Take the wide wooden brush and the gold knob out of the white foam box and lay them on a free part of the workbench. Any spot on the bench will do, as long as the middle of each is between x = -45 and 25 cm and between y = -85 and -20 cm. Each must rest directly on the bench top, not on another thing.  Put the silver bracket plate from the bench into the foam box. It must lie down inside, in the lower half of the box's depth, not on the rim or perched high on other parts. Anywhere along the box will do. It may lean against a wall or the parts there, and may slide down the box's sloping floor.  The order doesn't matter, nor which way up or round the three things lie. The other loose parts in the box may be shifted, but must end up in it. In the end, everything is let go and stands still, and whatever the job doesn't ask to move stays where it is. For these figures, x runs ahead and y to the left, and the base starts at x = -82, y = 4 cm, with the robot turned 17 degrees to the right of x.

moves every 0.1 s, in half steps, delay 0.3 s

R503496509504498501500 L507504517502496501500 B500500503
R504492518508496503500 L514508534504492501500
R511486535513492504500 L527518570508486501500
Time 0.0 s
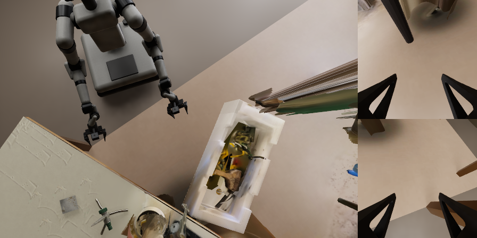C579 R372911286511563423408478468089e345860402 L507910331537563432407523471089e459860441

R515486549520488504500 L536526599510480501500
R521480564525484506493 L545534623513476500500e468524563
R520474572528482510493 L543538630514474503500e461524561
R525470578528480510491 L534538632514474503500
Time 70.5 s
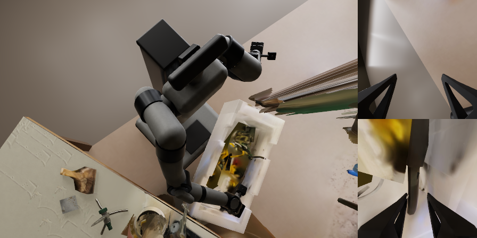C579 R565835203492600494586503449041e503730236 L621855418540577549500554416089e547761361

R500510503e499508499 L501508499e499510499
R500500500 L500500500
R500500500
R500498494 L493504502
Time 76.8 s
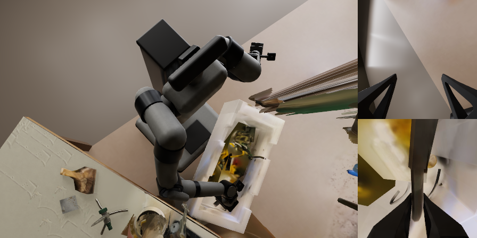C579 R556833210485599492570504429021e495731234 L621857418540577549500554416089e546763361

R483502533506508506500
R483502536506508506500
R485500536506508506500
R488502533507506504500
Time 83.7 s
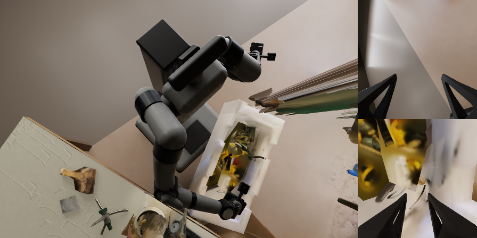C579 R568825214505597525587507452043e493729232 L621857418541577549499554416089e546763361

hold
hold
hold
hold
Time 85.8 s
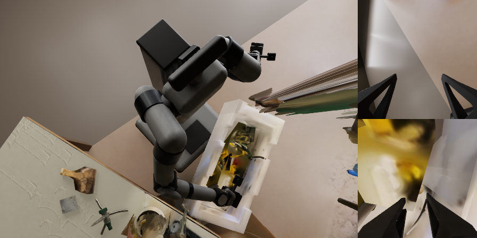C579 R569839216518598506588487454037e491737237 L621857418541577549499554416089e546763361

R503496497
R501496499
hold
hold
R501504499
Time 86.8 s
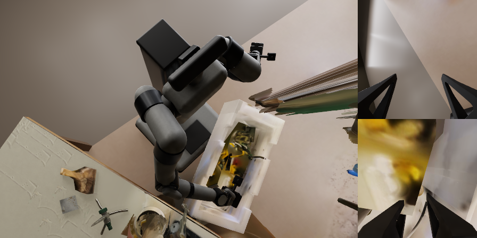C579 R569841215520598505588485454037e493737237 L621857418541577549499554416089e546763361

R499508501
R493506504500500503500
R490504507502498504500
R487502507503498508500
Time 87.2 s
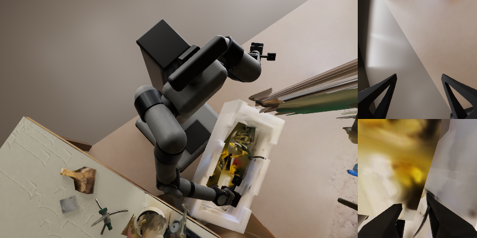C579 R569843215520598505588485454037e494738238 L621857418541577549499554416089e546763361

R486504506505498510500
R485504508507498513500
R482506508508498515500
R480508509509498520500
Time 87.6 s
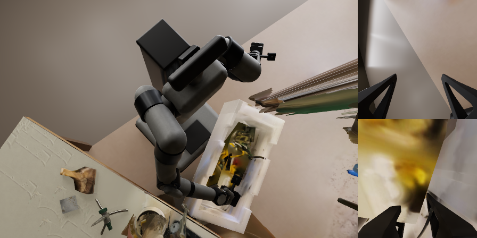C579 R568844216518598506588486454037e494738239 L621857418541577549499554416089e546763361

R478510512510496521500
R475510512510496521500
R472512515510496521500
R471514514509496522500
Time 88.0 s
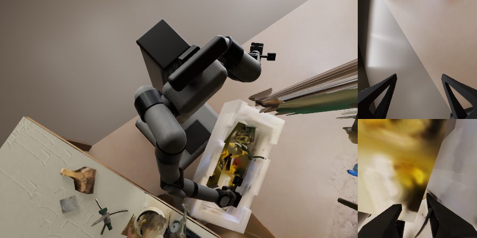C579 R568844216511599510589495455037e498738239 L621857418541577549499554416089e546763361

R469514515509498522500
R469514515509498517500
R469516515506498511500
R500500500500500500500
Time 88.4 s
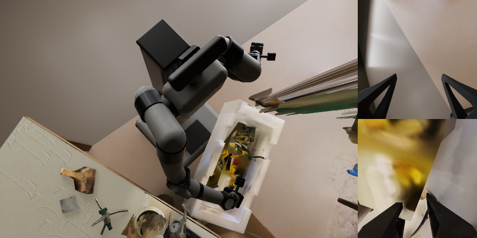C579 R569843216502599514590504457037e504736239 L621856418541577549499554416089e546763361

hold
R497502500
R492502500
R492504500
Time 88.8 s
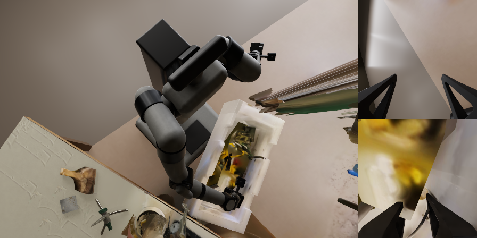C579 R568843216500599516590507458037e505736239 L621856418541577549499554416089e546763361

R494502500
R493502502
R492502500
R493502502
R496496502497502494500
R497490500494502489500
R493492499491504486500
R491494495491506486500
R493496499492504485500
R492498500492504485500
R493500502496504493500
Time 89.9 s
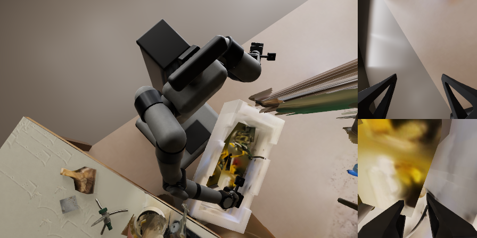C579 R569842216509599511590497456037e499736238 L621856418541577549499554416089e546763361

R492504503
R497500503
hold
hold
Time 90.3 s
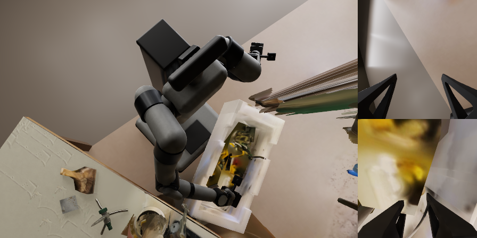C579 R568841216517598506588488455037e493737237 L621856418541577549499554416089e546763361

hold
hold
hold
hold
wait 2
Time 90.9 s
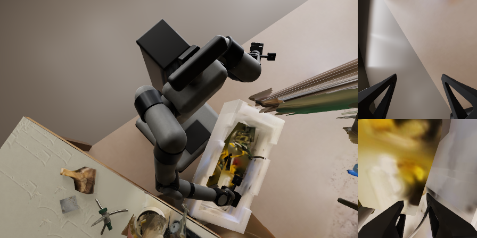C579 R568841216517598506588488454037e493737237 L621856418541577549499554416089e546763361

R506502500500500497500
R511504500500500494500
R510504498
R507506498
R507508496497498497500
R506508497
R503510500
R501510499
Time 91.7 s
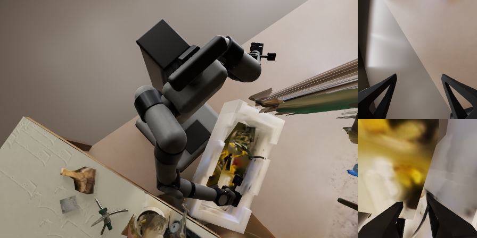C579 R570842216518598506588486454037e494738238 L621856418541577549499554416089e546763361

R501510499
R501510501
R500510500500500500500
R499508499
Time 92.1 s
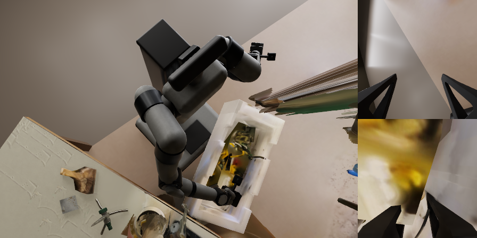C579 R570844216519598506588486454037e496738239 L621856418541577549499554416089e546763361

hold
R500500500
hold
hold
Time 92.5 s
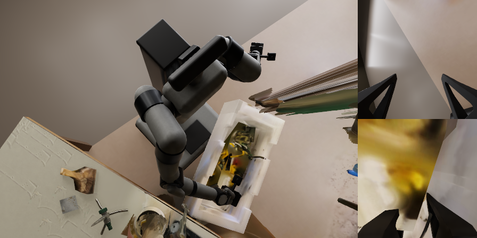C579 R570846216519598506588486454037e497739240 L621856418541577549499554416089e546763361

hold
R500500500500500500495
R500500500500500500495
R500500500500500500495
R497500500500500500495
R496500502501500501495
R496500502501500501495
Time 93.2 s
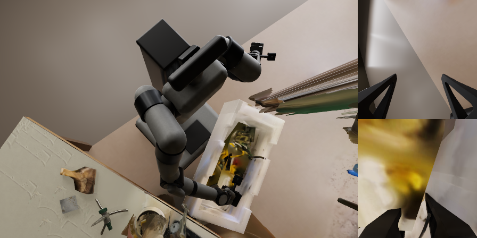C579 R570846216519598506588486454032e497739240 L621856418541577549499554416089e546763361

R499500501501500501495
R499500501500500500495
R497500500500500500508
hold
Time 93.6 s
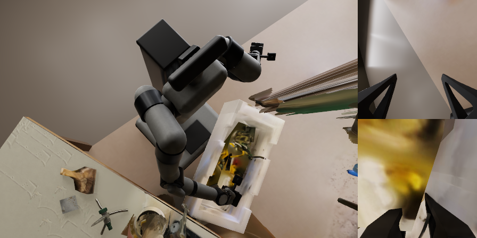C579 R570846216519598506588485455031e497739240 L621856418541577549499554416089e546763361

hold
hold
R496496502500500503500
R490492502
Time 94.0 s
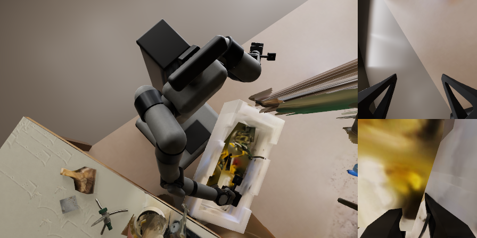C579 R570846216519598506588485455031e497739240 L621856418541577549499554416089e546763361

R486494503502500504500
R484494496502500507500
R483492495502500510500
R486492495500500508500
R483492492500500508500
R483492492502498510500
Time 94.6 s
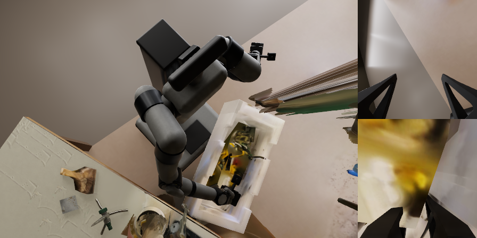C579 R569845217517598507588488455031e495739239 L621856418541577549499554416089e546763361

R483492492502498510500
R483492492500500508500
R480492489502500510500
R481492488502500510500
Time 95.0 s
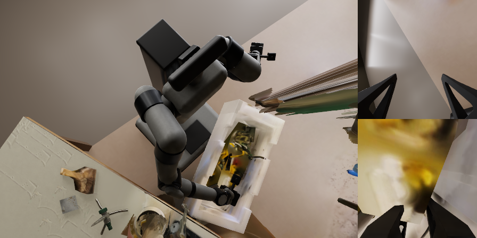C579 R566844217512599508589493456031e495738238 L621856418541577549499554416089e546763361

R483494489502498510500
R478494488500498511500
R477496489500498511500
R480494489502498510500
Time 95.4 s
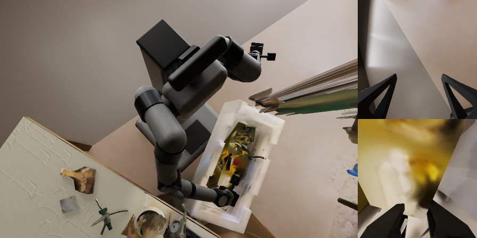C579 R564844217508599510590497456031e495737237 L621856418541577549499554416089e546763361

R480494486500500511500
R477494486502500513500
R478494488502498513500
R481492488502498513500
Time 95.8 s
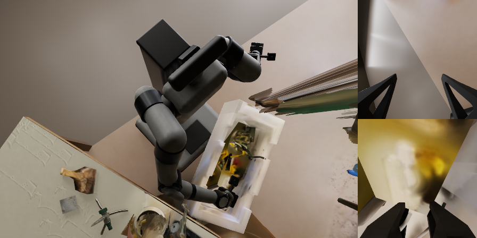C579 R561843216502599511590503457031e495736237 L621856418541577549499554416089e546763361

R483492489502498510500
R488494492502498507500
R487494490500498508500
R483494489502500510500
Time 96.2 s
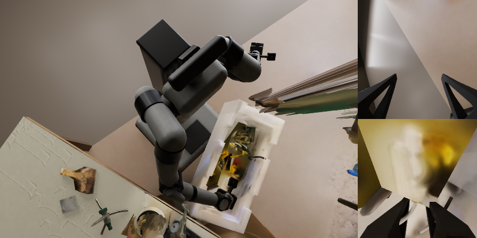C579 R558842214495599512590510458031e496734236 L621856418541577549499554416089e546763361

R480494486500498511500
R484494488500498508500
R488498489
R491502492
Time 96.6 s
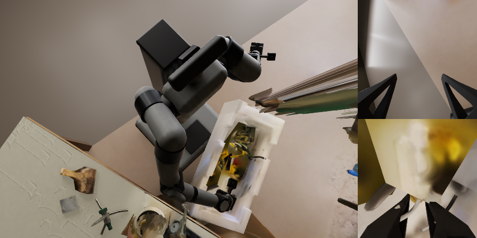C579 R556842214491599514590514459031e497734236 L621856418541577549499554416089e546763361

R490502493
R500500500500500500500
hold
hold
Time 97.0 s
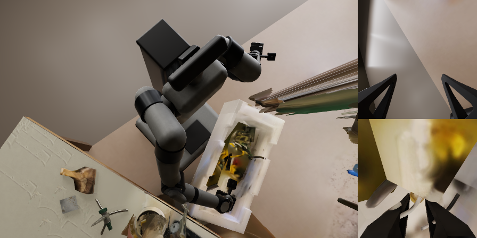C579 R556842213489598514590516459031e498733236 L621856418541577549499554416089e546763361

hold
R499500499500500500514
R497500500500500500507
hold
R504494496
R504494493
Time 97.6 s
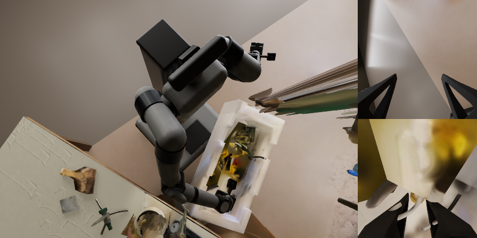C579 R555842213489598514590516459037e498733236 L621856418541577549499554416089e546763361

R504494496
R503496497
R501502499
R500506500
R500508500
R507508504
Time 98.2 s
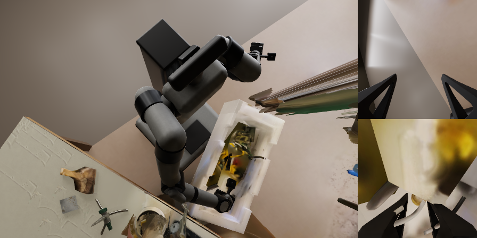C579 R555843214488598515590517460038e498734236 L621856418541577549499554416089e546763361

R507504504501500499494
R506502505501500499494
R504500504500500500489
R502502504500500500489
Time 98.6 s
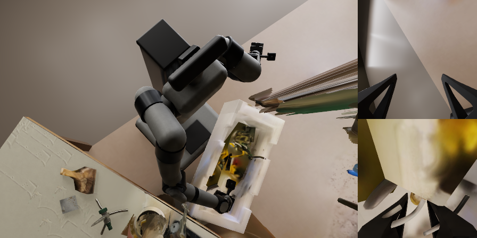C579 R554844213488598514590517459037e499734236 L621856418541577549499554416089e546763361

R502502504500500500489
R502500504500500500494
R502500504500500500494
R500500503500500500494
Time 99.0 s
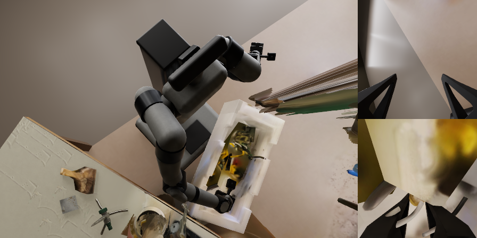C579 R555844213488598514590517460031e500734236 L621856418541577549499554416089e546763361

R500500503500500500505
hold
hold
R504484501
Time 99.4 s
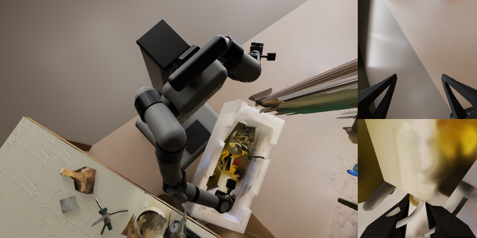C579 R555844213488598514590517460031e500734236 L621856418541577549499554416089e546763361

R508466497
R514450491
R508442480
R511420474
R508404477
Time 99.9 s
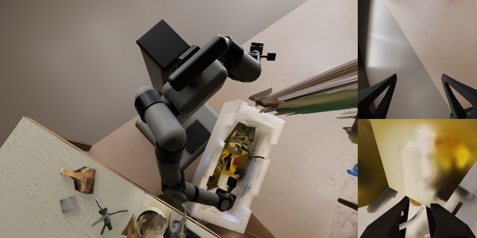C579 R556842216488598515590517460031e498733236 L621856418541577549499554416089e546763361

R482386475493502499500
R457374473487502499500
R433370472486504503500
R427370469486504503500
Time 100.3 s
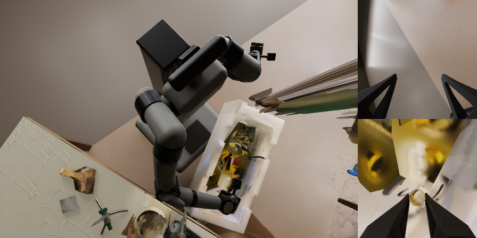C579 R558827215489598515590516460031e491726231 L621856418541577549499554416089e546763361

R420376480486504500500
R408386490484504499500
R388412504487512488500
R383428510487520476500
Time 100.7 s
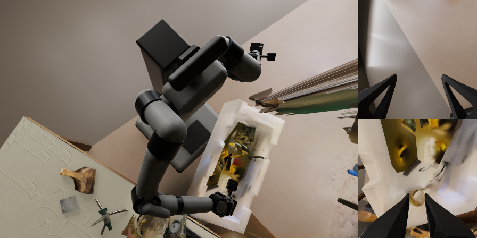C579 R547803213490599507590512458031e474708225 L621856418540577549500554416089e546763361

R366452516488524475500
R363464525488522475500
R365468529489520476500
R365470538492520476500
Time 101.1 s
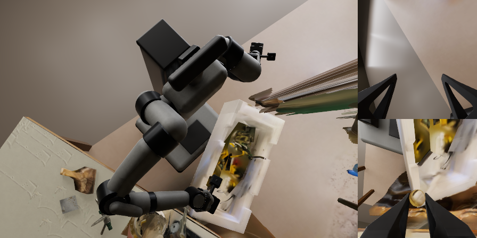C579 R527787217502600500587498450031e454686230 L621856418540577549500554416089e546763361

R366460530491520475500
R366454525488520475500
R366450513490526482500
R362450507493532490500
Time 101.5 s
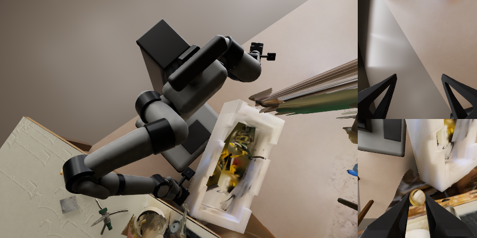C579 R501782225521597492577479439031e440665247 L621856418540577549500554416089e546763361

R360452497499544504500e497444599
R365454494505554513500e501454592
R371460485506556514500
R368468485509554514500
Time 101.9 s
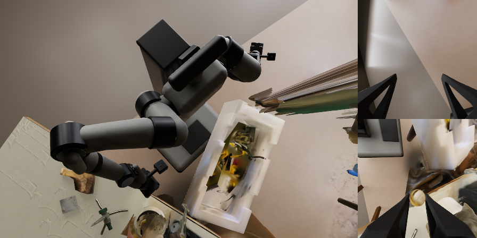C579 R474774231529594484560469426031e439649265 L621856418540577549500554416089e546763361

R368480488509552514500
R375486486509552514500
R416516492507534510500
R456540491502516507500
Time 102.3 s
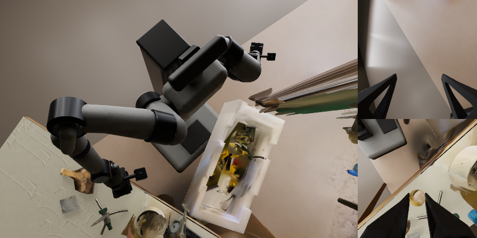C579 R447768229512597481529478407031e439643277 L621856418540577549500554416089e546763361

R493548499
R507536498
R501526493
R498524496
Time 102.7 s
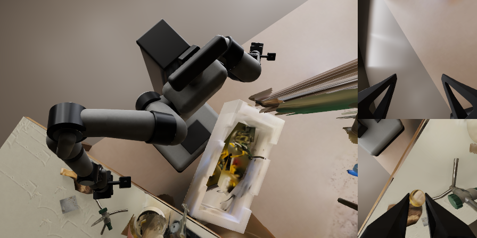C579 R432773228501599483510483402031e439645273 L621856418541577549500554416089e546763361

R501514496
R501502496
R498498496499502499518
R497496494499502499518
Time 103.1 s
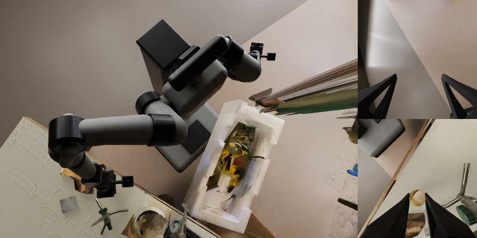C579 R433779228502599484511484402031e438649268 L621856418541577549500554416089e546763361

R498496496499502499512
R503496497
R503496497
R503498497
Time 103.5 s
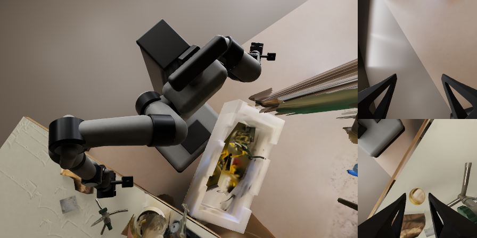C579 R432779228502599484510483402046e438650267 L621856418541577549500554416089e546763361

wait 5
R500478500
R500456500
R484446493503496503500
R473450482503494503500
R435462466506488508508
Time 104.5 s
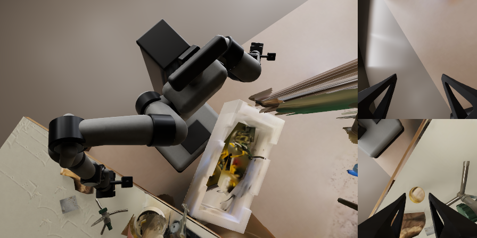C579 R432777228502599483509483402047e438649268 L621856418540577549500554416089e546763361

R398470453510484512508
R375474443513482515511
R383480447515480514508
R385484449515480514510
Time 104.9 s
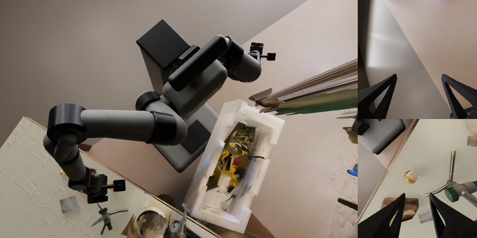C579 R423768223501599485514485402051e439645272 L621856418540577549500554416089e546763361

R391486452516480512507
R418498467513488510518
R444510480510494510516
R480514495507498504509
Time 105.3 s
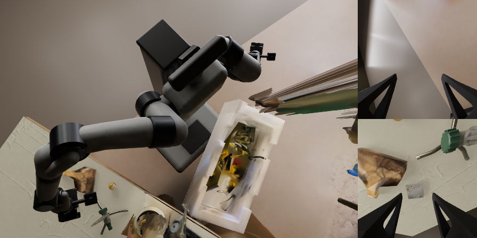C579 R398762211493599491527494404063e438651262 L621856418540577549500554416089e546763361

R499510499
hold
hold
hold
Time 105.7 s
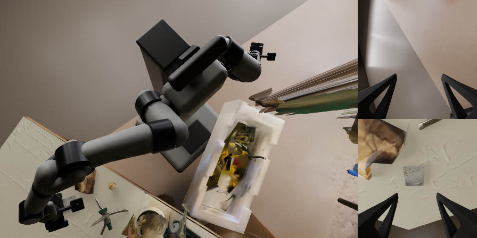C579 R388763207489599496531500405079e439659253 L621856418540577549500554416089e546763361

hold
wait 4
R499510504
R499522510
R499532513
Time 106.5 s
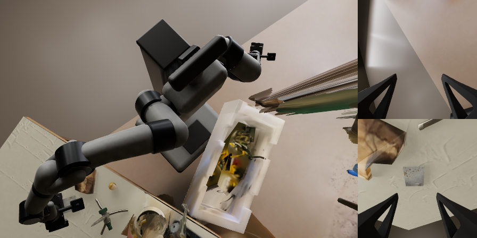C579 R388763207488599496531500405079e439659253 L621856418540577549500554416089e546763361

R499532510
R496530504
R497530503
R497530500
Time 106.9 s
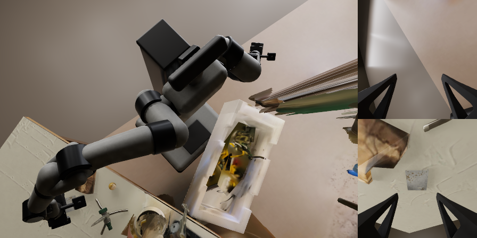C579 R388767209489599498531502405079e439661251 L621856418540577549500554416089e546763361

R500530500
R497530500
R497528500
R497528500
